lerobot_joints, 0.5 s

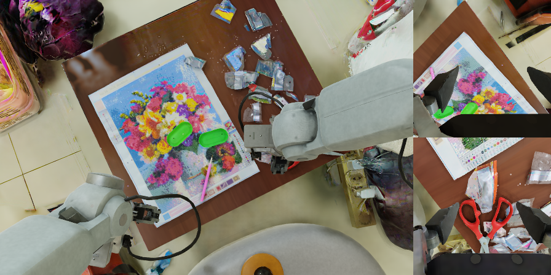R joints 40 69 -119 102 98 -33 8, 365 -143 57, 2 -1 -100, 93 -37 2, 78. L joints -52 -55 123 -110 52 -31 22, 357 220 121, 0 0 -100, 57 82 0, 92. Camera 324 49 1045, 13 -5 -99, -38 -93 0
{"right_j1.pos": 40.1, "right_j2.pos": 69.2, "right_j3.pos": -119.1, "right_j4.pos": 101.8, "right_j5.pos": 98.2, "right_j6.pos": -32.7, "right_j7.pos": 8.3, "right_grip.pos": 84, "left_j1.pos": -52.1, "left_j2.pos": -54.8, "left_j3.pos": 123.3, "left_j4.pos": -109.8, "left_j5.pos": 52.4, "left_j6.pos": -31.4, "left_j7.pos": 21.8, "left_grip.pos": 100}

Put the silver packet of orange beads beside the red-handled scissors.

{"right_j1.pos": 48.8, "right_j2.pos": 68.7, "right_j3.pos": -124.5, "right_j4.pos": 108.5, "right_j5.pos": 100.0, "right_j6.pos": -29.7, "right_j7.pos": 6.6, "right_grip.pos": 100, "left_j1.pos": -52.1, "left_j2.pos": -54.8, "left_j3.pos": 123.3, "left_j4.pos": -109.8, "left_j5.pos": 52.4, "left_j6.pos": -31.4, "left_j7.pos": 21.8, "left_grip.pos": 100}
